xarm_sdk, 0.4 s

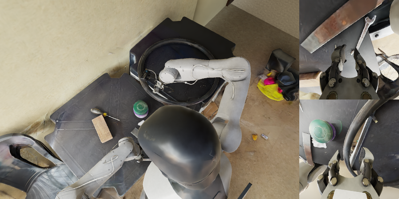R 458 -315 162, 29 13 -95, 39 -92 0, 61. L 238 20 44, -11 -23 -97, -90 43 0, 21. Camera 59 127 1198, 32 -31 -90, -69 -72 0
right.set_servo_cartesian([458.0, -314.8, 162.4, -179.7, -18.4, 22.8])
right.set_gripper_position(433)
left.set_servo_cartesian([237.7, 19.5, 43.6, 180.0, -15.1, -115.7])
left.set_gripper_position(151)

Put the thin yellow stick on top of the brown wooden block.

right.set_servo_cartesian([457.7, -313.1, 162.1, -179.6, -18.3, 22.9])
right.set_gripper_position(448)
left.set_servo_cartesian([255.2, 18.8, 46.2, 180.0, -15.0, -117.2])
left.set_gripper_position(149)
